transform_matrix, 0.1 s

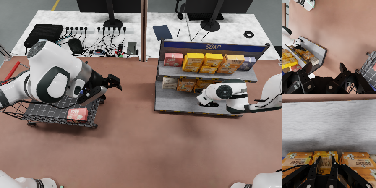R 611 -397 91, 55 -4 -83, 6 100 -2, 35. L 389 143 392, 13 -48 -87, -24 84 -49, 89. Camera -6 10 1011, 54 1 -84, 2 -100 0
right matrix: -0.834 0.058 0.548 0.611 0.040 0.998 -0.045 -0.397 -0.550 -0.016 -0.835 0.091; gripper: 0.035
left matrix: -0.963 -0.236 0.133 0.389 -0.271 0.836 -0.477 0.143 0.002 -0.495 -0.869 0.392; gripper: 0.089

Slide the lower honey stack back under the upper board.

right matrix: -0.849 0.058 0.526 0.624 0.039 0.998 -0.047 -0.404 -0.528 -0.020 -0.849 0.068
left matrix: -0.962 -0.237 0.133 0.389 -0.272 0.836 -0.477 0.143 0.001 -0.495 -0.869 0.392
